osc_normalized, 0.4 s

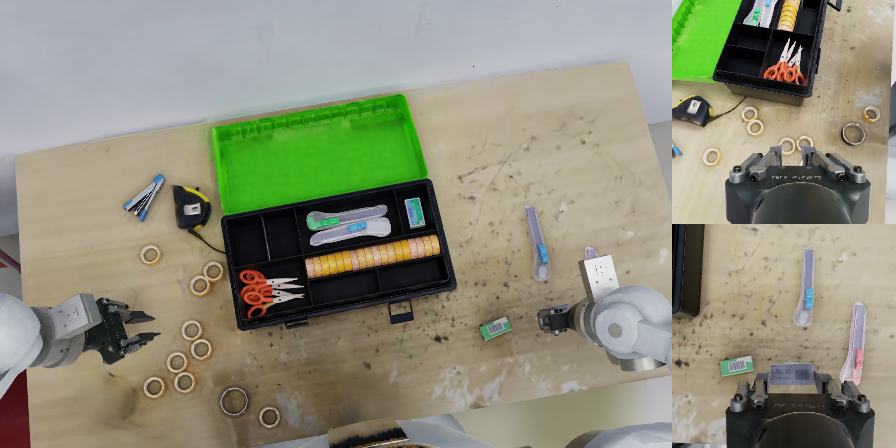R 215 -368 92, 20 -1 -98, 1 -100 1, 51. L 307 273 177, 10 -44 -89, -98 -20 0, 23. Camera 95 28 1340, 26 -5 -96, -19 -98 0

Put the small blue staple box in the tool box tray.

[0.129, 0.259, 0.149, 0.004, -0.003, -0.018, 0.32, 0.000, 0.000, 0.000, 0.000, 0.000, 0.000, 0.56]
